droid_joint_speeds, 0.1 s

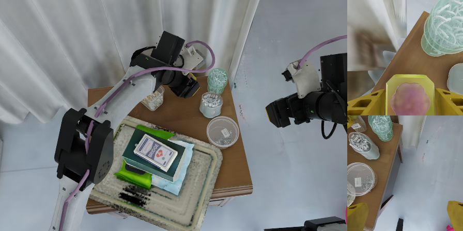R joints 4 73 68 -54 -8 -13, 312 -265 210, 50 17 -85, 33 -94 0, 87. L joints -32 138 117 -38 13 18, 477 -33 70, 31 -47 -83, -81 -59 3, 53. Camera 16 26 847, 41 -1 -91, -7 -100 -2

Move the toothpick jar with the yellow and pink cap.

[0.00, 0.00, 0.00, 0.00, 0.00, 0.00, 0.09, 0.01, 0.01, 0.03, -0.02, 0.00, 0.00, 0.48]
